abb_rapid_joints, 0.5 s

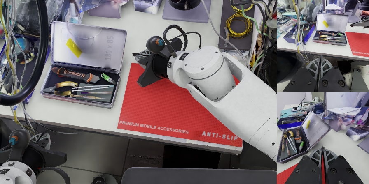R joints -59 -75 38 -80 26 32 11, 516 133 58, 50 68 -53, 80 -60 0, 0. L joints 136 -89 -119 -135 -7 41 -25, 295 327 75, 77 1 -64, 2 -100 0, 0. Camera 26 12 856, 43 12 -89, 7 -99 -10
T_ROB_R: MoveAbsJ [-58.6,-75.2,38.2,-79.6,25.7,31.8,11.1], vmax, fine, tool0;
T_ROB_R: g_MoveTo 0.0;
T_ROB_L: MoveAbsJ [136.1,-88.7,-119.5,-135.3,-6.6,40.9,-24.7], vmax, fine, tool0;
T_ROB_L: g_MoveTo 0.0;

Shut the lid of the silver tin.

T_ROB_R: MoveAbsJ [-56.7,-76.1,38.4,-74.8,25.6,27.9,13.0], vmax, fine, tool0;
